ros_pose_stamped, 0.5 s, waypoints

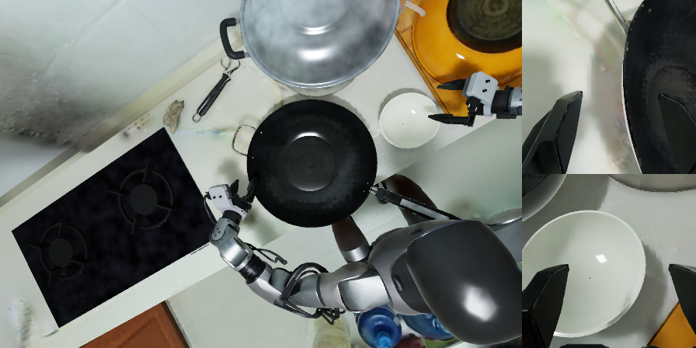R 272 -207 109, 49 65 -58, 72 -68 -15, 70. L 292 309 95, 64 -48 -61, -27 -87 40, 56. Camera 246 126 845, 6 18 -98, -41 -89 -19
right_pose: {position: {x: 0.2725, y: -0.2072, z: 0.1088}, orientation: {x: -0.829, y: -0.322, z: -0.389, w: 0.239}}
right_gripper: {position: 0.0698}
left_pose: {position: {x: 0.2922, y: 0.3085, z: 0.0950}, orientation: {x: 0.895, y: -0.052, z: 0.369, w: 0.245}}
left_gripper: {position: 0.0557}

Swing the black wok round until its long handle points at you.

right_pose: {position: {x: 0.2516, y: -0.2060, z: 0.1298}, orientation: {x: -0.789, y: -0.376, z: -0.407, w: 0.265}}
right_gripper: {position: 0.0701}
left_pose: {position: {x: 0.3010, y: 0.3044, z: 0.0968}, orientation: {x: 0.891, y: -0.058, z: 0.383, w: 0.238}}
left_gripper: {position: 0.0548}
